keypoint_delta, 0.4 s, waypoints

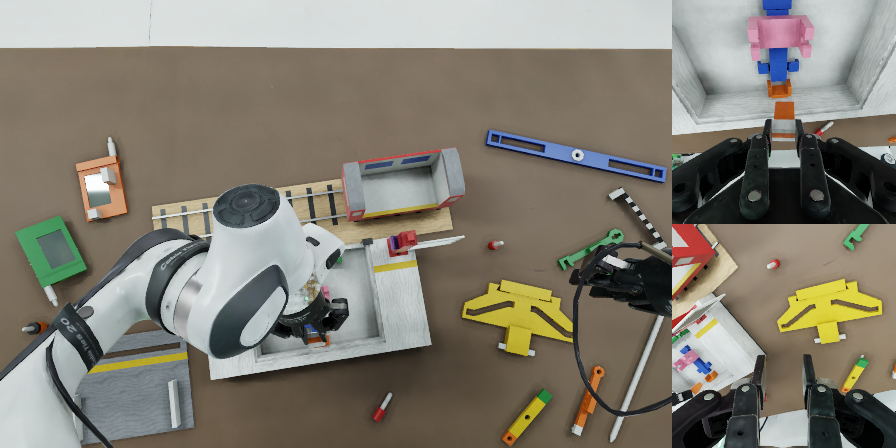R 343 614 15, -22 98 2, 85 20 -48, 30. L -25 767 -64, 18 87 -45, 98 -12 15, 26. Camera 873, 1 99 15, 100 -1 0

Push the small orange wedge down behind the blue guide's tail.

R532496528555516493549495496 L509527500465501488515492496
